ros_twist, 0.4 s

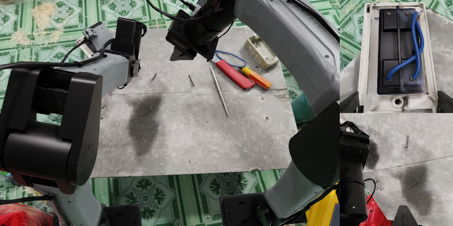R 359 -5 159, 2 45 -89, -42 -81 -41, 0. L 444 179 16, 55 41 -73, 58 -81 -2, 69. Camera 75 47 640, 29 -6 -95, -8 -100 4

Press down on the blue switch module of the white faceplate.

right_twist: {linear: {x: 0.035, y: 0.083, z: -0.014}, angular: {x: 0.04, y: 0.03, z: -0.03}}
right_gripper: {position: 0.000}
left_twist: {linear: {x: -0.051, y: 0.014, z: 0.008}, angular: {x: 0.00, y: 0.01, z: -0.43}}
left_gripper: {position: 0.028}
